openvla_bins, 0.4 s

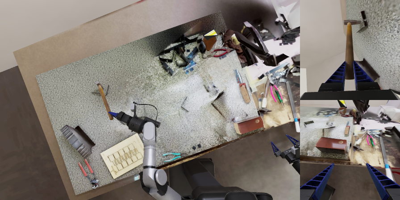R 824 250 1343, -32 -71 62, 91 -42 -2, 103. L -243 81 1303, -85 -38 36, 20 41 89, 24. Camera 1479, 0 -4 -100

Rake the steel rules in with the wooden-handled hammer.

128 128 128 128 128 128 255 148 161 124 123 131 128 0
